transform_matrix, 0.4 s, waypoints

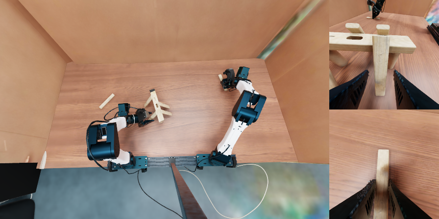R 539 -415 17, 55 10 -83, 19 -98 1, 23. L 274 123 71, 23 -86 -46, -97 -26 0, 48. Camera 28 25 917, 33 1 -94, -3 -100 -2
right matrix: 0.815 0.189 0.548 0.539 0.161 -0.982 0.099 -0.415 0.557 0.007 -0.831 0.017; gripper: 0.023
left matrix: 0.119 -0.966 0.232 0.274 -0.441 -0.260 -0.859 0.123 0.889 0.000 -0.457 0.071; gripper: 0.048

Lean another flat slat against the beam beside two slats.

right matrix: 0.813 0.195 0.548 0.541 0.163 -0.981 0.107 -0.415 0.559 0.002 -0.829 0.033; gripper: 0.000
left matrix: 0.117 -0.961 0.249 0.274 -0.403 -0.275 -0.873 0.127 0.908 0.002 -0.420 0.087; gripper: 0.049
